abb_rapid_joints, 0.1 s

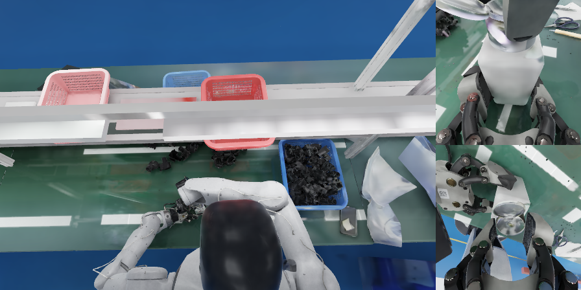R joints 2 -102 -18 -69 17 49 66, 332 130 128, 1 -1 -100, 54 -84 1, 40. L joints 81 -51 -54 -72 89 -40 42, 331 137 48, 33 -93 -17, -94 -34 0, 52. Camera 64 23 1325, 44 1 -90, -1 -100 -2
T_ROB_R: MoveAbsJ [1.9,-102.1,-17.9,-69.4,16.5,48.8,66.2], vmax, fine, tool0;
T_ROB_R: g_MoveTo 39.6;
T_ROB_L: MoveAbsJ [80.7,-50.9,-54.0,-72.5,89.2,-39.7,42.3], vmax, fine, tool0;
T_ROB_L: g_MoveTo 51.8;

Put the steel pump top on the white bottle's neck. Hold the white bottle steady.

T_ROB_R: MoveAbsJ [10.3,-105.1,-28.3,-69.2,54.5,57.5,39.9], vmax, fine, tool0;
T_ROB_R: g_MoveTo 32.6;
T_ROB_L: MoveAbsJ [80.7,-50.9,-54.0,-72.4,89.2,-39.8,42.3], vmax, fine, tool0;
T_ROB_L: g_MoveTo 20.3;
